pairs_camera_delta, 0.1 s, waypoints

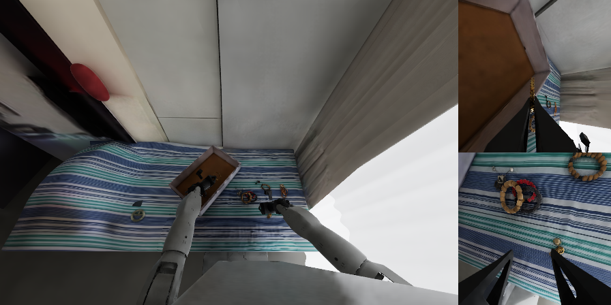R 233 369 897, -28 39 88, 95 1 30, 64. L -102 180 960, 50 -26 83, 61 -57 -55, 7. Base. Camera 1041, 0 -59 -81

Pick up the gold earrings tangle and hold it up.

R: position x=-6 y=+24 z=-2 rotation rx=-0.6 ry=-1.0 rz=-3.0 grip=+1 | L: position x=-17 y=+4 z=+22 rotation rx=-1.3 ry=-0.5 rz=-0.7 grip=-6 | base forward=-1 left=+0 turn_left=+0.0
